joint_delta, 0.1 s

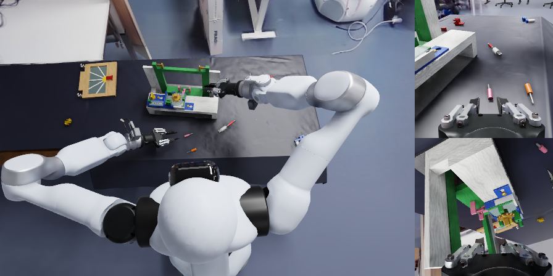R joints 67 59 -134 102 -58 -20 22, 553 -54 208, 41 76 -50, -81 55 17, 19. L joints 153 25 -76 -102 -58 -18 21, 402 106 42, 22 -83 -51, -97 -25 -2, 30. Camera -28 -21 1167, 34 -2 -94, -9 -100 -1

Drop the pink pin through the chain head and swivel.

R500500500500500500500501 L499514519512481486500499
